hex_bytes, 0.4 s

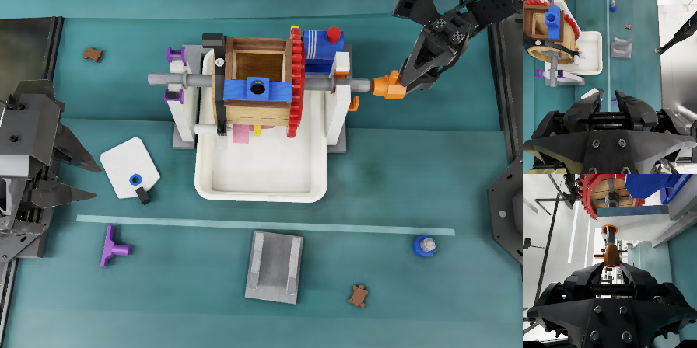R 215 649 352, -71 -4 -70, -4 100 -1, 33. L -215 532 160, 58 82 -2, -4 0 -100, 27. Camera 785, -1 95 30, 100 1 0

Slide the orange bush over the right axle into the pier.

8377DF8347D67FA84CAD88008008008008008009A7
